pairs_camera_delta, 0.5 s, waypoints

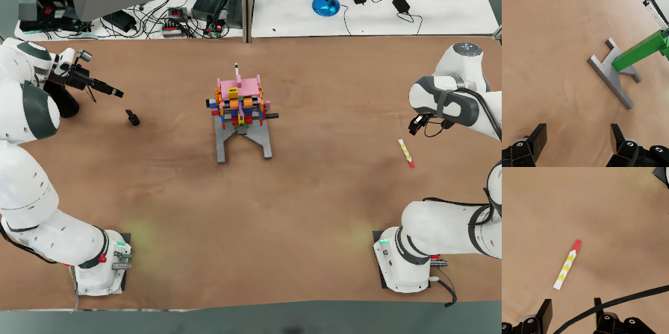R 589 -139 1123, 10 49 87, -76 60 -25, 50. L -483 -271 1173, 78 24 58, 51 30 -81, 68. Camera 1172, 0 -39 -92

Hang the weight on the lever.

R: position x=+32 y=+22 z=+92 rotation rx=+7.3 ry=+6.4 rz=+25.1 grip=-1 | L: position x=-52 y=+30 z=+71 rotation rx=+27.3 ry=+3.2 rz=+30.5 grip=+1
